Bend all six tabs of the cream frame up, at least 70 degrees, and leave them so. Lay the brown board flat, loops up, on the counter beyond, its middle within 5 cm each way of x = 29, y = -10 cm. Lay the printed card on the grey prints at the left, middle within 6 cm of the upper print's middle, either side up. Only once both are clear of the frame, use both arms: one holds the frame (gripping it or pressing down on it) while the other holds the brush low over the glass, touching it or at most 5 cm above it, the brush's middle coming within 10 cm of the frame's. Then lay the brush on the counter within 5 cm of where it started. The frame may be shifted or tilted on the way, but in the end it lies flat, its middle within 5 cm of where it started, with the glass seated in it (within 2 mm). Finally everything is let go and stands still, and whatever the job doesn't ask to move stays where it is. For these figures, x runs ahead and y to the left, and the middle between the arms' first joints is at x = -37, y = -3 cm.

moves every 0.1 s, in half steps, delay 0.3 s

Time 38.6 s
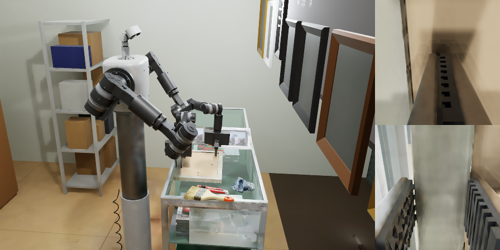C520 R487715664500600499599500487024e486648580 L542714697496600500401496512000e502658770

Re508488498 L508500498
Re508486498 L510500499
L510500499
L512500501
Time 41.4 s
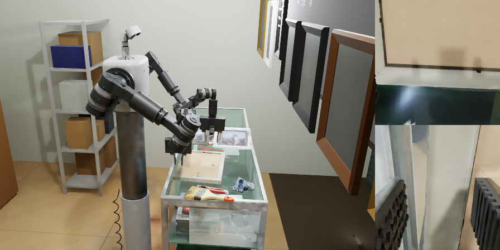C520 R487710663500600499599500489031e490639578 L533690699499600501401499512063e505654770

R600504422 L480486501
R567512446 L494496498
R531512475e488510485 Le511492509
R511510491e492514494 Le511492509
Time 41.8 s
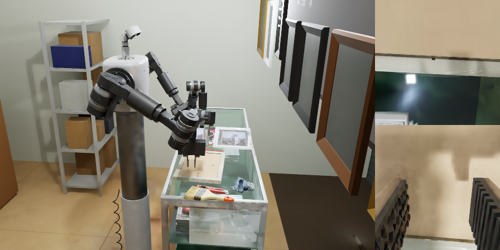C520 R507708649500600499599500489030e490632567 L521681700500600500401500512070e502657768

R499506502 L503498502
hold
hold
hold
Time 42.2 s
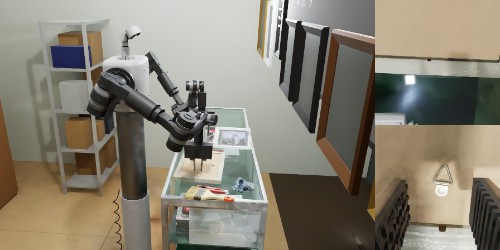C520 R513710644500600499599500488030e488632563 L520681699500600500401500513070e503656769

hold
L502508504496486507500
L506514506488472514500
R502502497501506498500 L512530511478446529500
R502504494501512498500 L517540514471424541500
R501508496501508498500 L518548517467414546500e457568568
R499510497 L519550518464410548500e447572576
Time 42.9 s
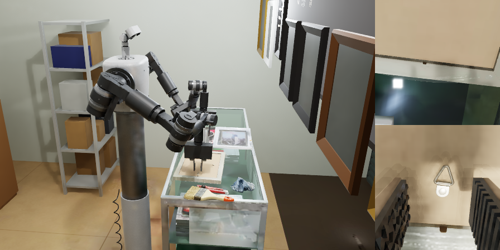C520 R513710644500600499599500488030e488632563 L521682700496600496400496503070e502658770

R498510499 L527554528467412546500
R500512500 L522556524466412547500
R500512500 L515556517470424542500e404570544
R498510499 L512558515475434538500e408558545
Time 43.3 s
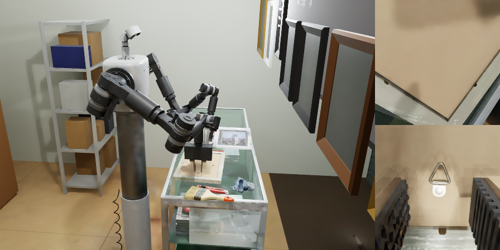C520 R513711643501600500598499483030e487633562 L526691702477588458428455446070e490673782

R500510500 L508548517483456525500
R500510500 L501536510490472515500
R500510500 L498522503496488507500e485510531
R498508499 L499514502e506502538
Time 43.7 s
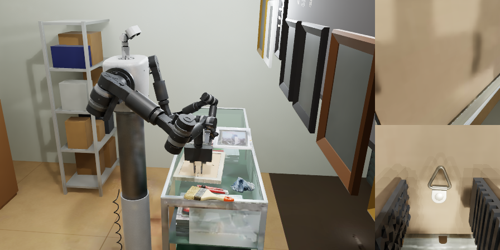C520 R513713643501600500598499482030e486634562 L530701705484570430478428434070e473686790

R499504502500500500470 L500516507
R500504500500500500470 L501510503
R500502500500500500486 L499504502
R500500500500500500490 L499504502e509498525
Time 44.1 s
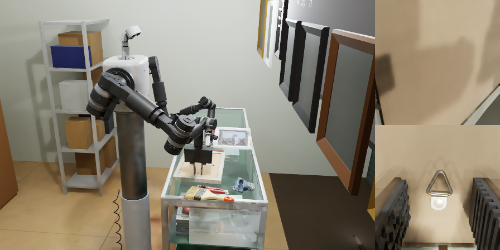C520 R513715643501600500598499482030e486635562 L530705706487566426488425435070e467689794

R494500501499498502490 L500504500e513498530
R491500503500500500490 L501508506
R493496507 L501504503
R493492507
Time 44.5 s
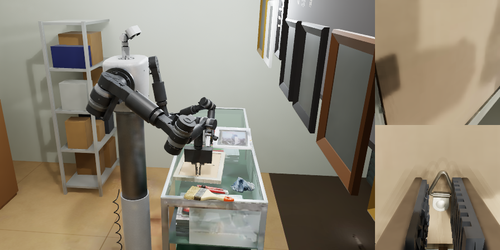C520 R513715643501600500598499482011e486635563 L531706706488566426488425435070e468689796

R498490506499498494490
R502488508498498492490 Le507498514
R502488508498498492490 Le508498517
R503490509500498493490
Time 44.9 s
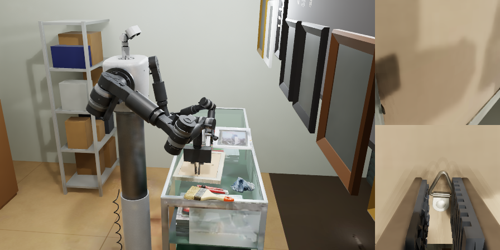C520 R512714644502600500598497481011e486635563 L531706706487566426488425435070e469689799

R506492502499498494490
R509492497499500494490
R512492493
R513494487
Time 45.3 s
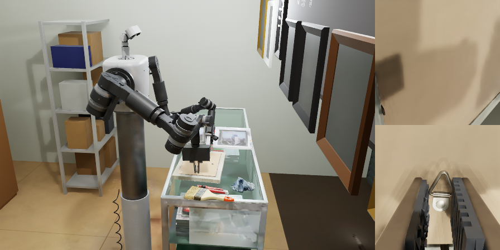C520 R512713645506600498598493482012e487634563 L531706706488566426488425435070e470689800

R511488491
R507482493501500503490 Le507498512
R505474496503500507490 Le506498513
R504470498502500508490
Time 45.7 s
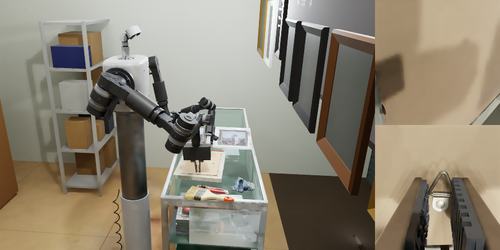C520 R514711644509600498598491483012e487633563 L531706706488566426488425435070e470689801

R504468498502500508490
R504466501502500508490
R504476501
R503486502e501502503
